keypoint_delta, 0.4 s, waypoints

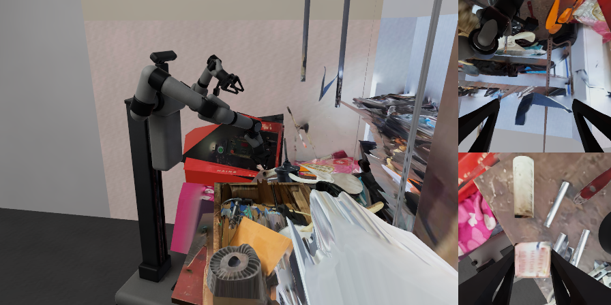R 169 661 1611, 22 95 22, 64 3 -77, 40. L 50 295 1727, 74 61 -28, 34 3 94, 89. Camera 745, 0 34 94, 100 0 0

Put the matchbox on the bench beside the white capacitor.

R503537519505500494498499499 L500500500498500496502500504
